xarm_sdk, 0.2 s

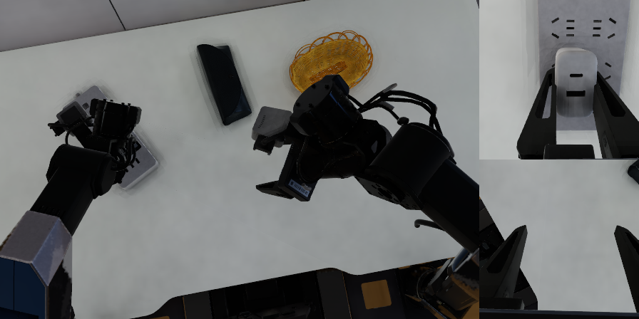R 258 -32 223, 16 56 -81, 86 -49 -17, 77. L 362 252 64, 37 21 -90, 51 -86 1, 28. Camera 147 35 857, 19 -3 -98, -16 -99 0
right.set_servo_cartesian([258.3, -32.0, 222.8, -168.3, -34.0, 53.8])
right.set_gripper_position(674)
left.set_servo_cartesian([362.3, 252.4, 64.0, 179.5, -25.5, 30.9])
left.set_gripper_position(249)

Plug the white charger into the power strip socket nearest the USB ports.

right.set_servo_cartesian([258.5, -31.9, 222.9, -168.3, -34.0, 53.8])
right.set_gripper_position(679)
left.set_servo_cartesian([361.6, 252.1, 61.6, 179.8, -25.3, 30.6])
left.set_gripper_position(129)
